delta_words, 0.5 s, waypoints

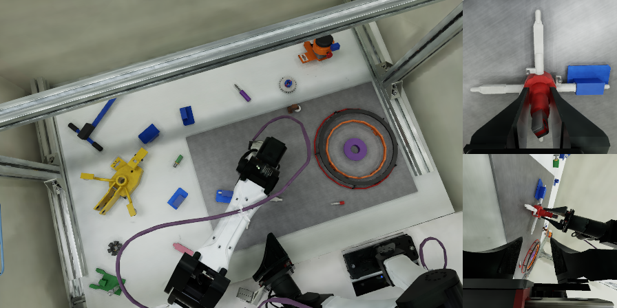R 107 872 -74, -50 40 77, -25 -91 31, 63. L 56 896 55, 1 100 4, -99 1 14, 26. Camera 956, 0 98 19, 100 0 0

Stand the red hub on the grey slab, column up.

R tipaway 0 open 1 L left 2 down 7 near 6 tipnear 1 close 26
